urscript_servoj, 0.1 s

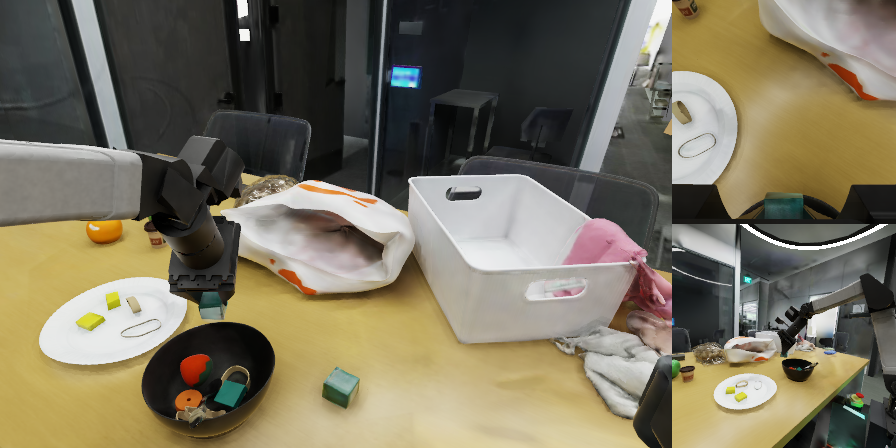R joints -1 108 88 -37 -17 -20, 448 31 120, 53 29 -80, 43 -90 -4, 29. Camera 90 -300 483, 83 32 -46, 37 -93 1
servoj([-0.0102, 1.8766, 1.5333, -0.6449, -0.2967, -0.3506])
rq_move(155)

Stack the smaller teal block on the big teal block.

servoj([-0.1693, 1.8534, 1.5626, -0.7582, -0.1921, -0.2319])
rq_move(255)
